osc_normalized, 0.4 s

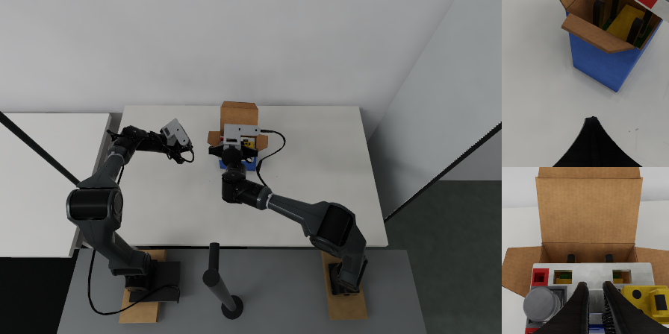R 361 33 213, 80 -3 -61, -4 -100 0, 14. L 383 199 148, 35 -57 -74, -85 -53 1, 0. Camera -160 -27 1014, 48 1 -88, 3 -100 0

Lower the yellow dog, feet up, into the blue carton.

[0.002, 0.003, 0.003, 0.004, 0.001, 0.005, 1.00, 0.003, 0.003, -0.004, 0.005, -0.005, 0.001, 1.00]
